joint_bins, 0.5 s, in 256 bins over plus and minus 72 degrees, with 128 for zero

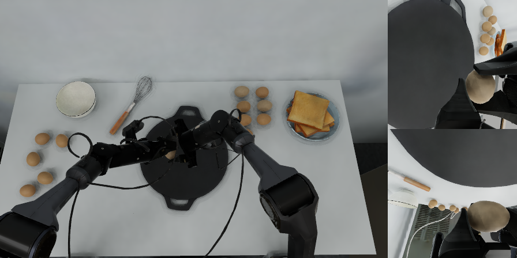R joints 26 118 -84 54 56 66, 338 32 112, -10 72 -69, -95 -28 -14, 55. L joints -20 100 -54 -80 34 32, 342 38 122, 30 -71 -64, 6 -65 75, 59. Camera 67 -48 985, 36 1 -93, -2 -100 -1

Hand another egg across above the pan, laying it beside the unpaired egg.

113 115 141 104 121 100 128 160 114 130 163 141 108 151
